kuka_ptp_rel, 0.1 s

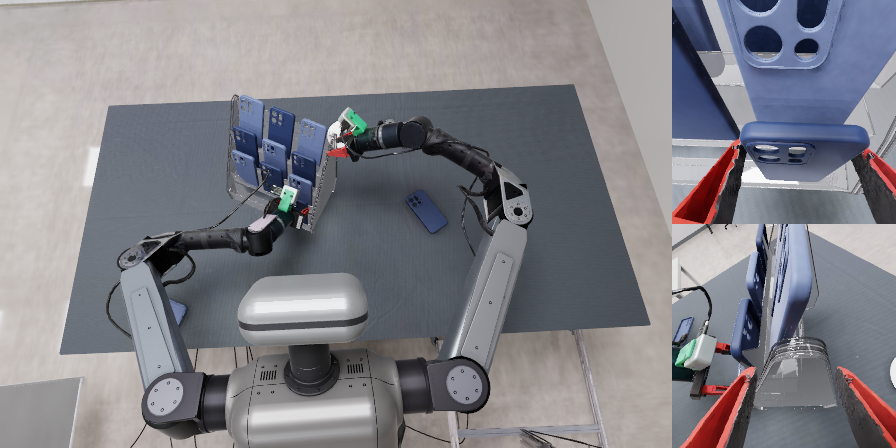R joints 42 147 -96 31 -40 -16, 586 -73 288, 24 80 -55, 83 -46 -31, 51. L joints -20 150 -58 67 71 -72, 487 53 132, 65 -35 -68, -47 -88 1, 71. Camera 79 -44 1141, 32 -2 -95, -8 -100 -1

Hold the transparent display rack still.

R: GRIP(38.4)
L: PTP_REL {A1 0.13, A2 0.00, A3 0.07, A4 0.18, A5 0.07, A6 -0.04}
L: GRIP(57.6)
